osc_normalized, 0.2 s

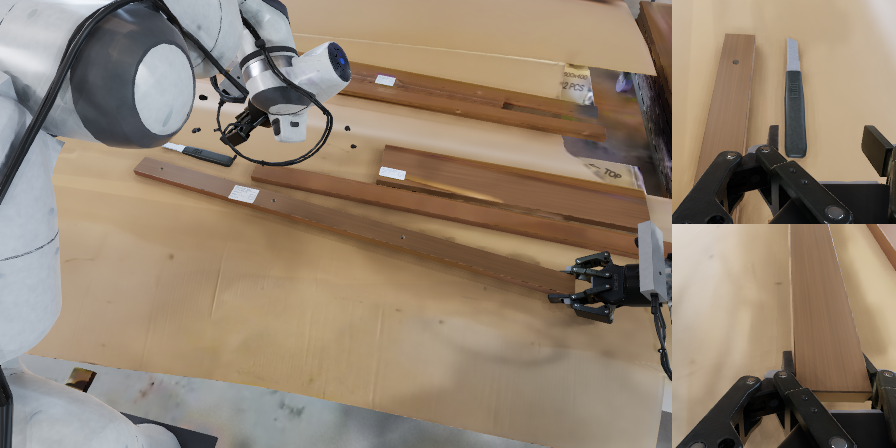R 464 -308 24, 10 81 -58, 99 -12 0, 49. L 657 404 106, 9 74 -67, 99 -12 0, 67. Camera 0 22 765, 57 12 -82, 22 -98 0

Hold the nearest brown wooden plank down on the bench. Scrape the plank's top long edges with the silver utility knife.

[-0.002, 0.000, 0.000, 0.000, 0.000, 0.000, 0.80, 0.000, 0.000, 0.000, 0.000, 0.000, 0.000, -0.51]
